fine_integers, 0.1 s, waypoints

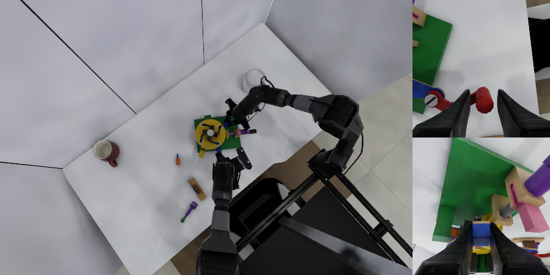R 374 -92 88, 8 50 -86, -99 13 -1, 18. L 227 35 108, -3 -19 -98, -98 19 -1, 32. Camera 240 140 1022, 15 -12 -98, -63 -78 0
37446,-9193,8847,-17833,20201,4724,1798,22687,3542,10757,19072,-23038,1924,3167

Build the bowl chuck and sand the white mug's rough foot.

37426,-9203,8818,-17915,20144,4770,753,22706,3463,13828,19145,-23020,1864,3226
